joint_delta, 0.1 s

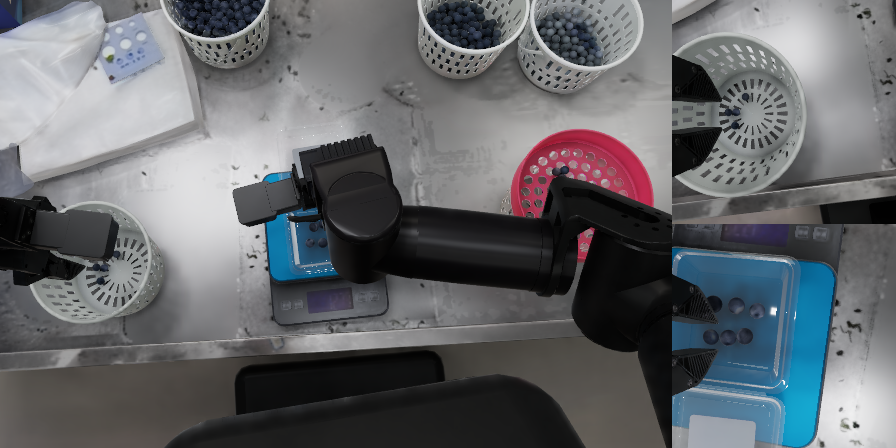R joints -46 -17 84 -96 35 68 77, 352 -11 69, 0 0 -100, 98 17 0, 22. L joints -34 85 -61 -131 -9 36 -64, 303 348 171, 0 0 -100, -98 17 0, 22. Camera 158 2 919, 21 -1 -98, -7 -100 0

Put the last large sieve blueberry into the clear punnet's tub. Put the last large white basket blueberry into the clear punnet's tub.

R482493507472508521527501
